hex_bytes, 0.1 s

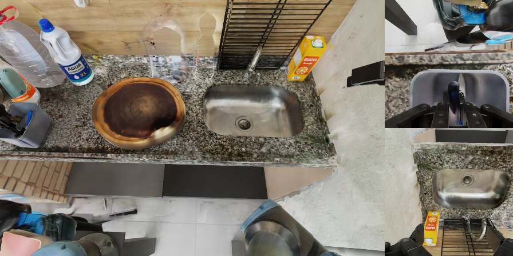R 361 325 273, 2 87 49, -100 1 2, 87. L -652 662 337, -1 100 -7, -100 0 8, 14. Camera 745, -1 89 46, 100 1 0

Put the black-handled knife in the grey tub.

8008008008008008000057FE8027F4800800800FFF
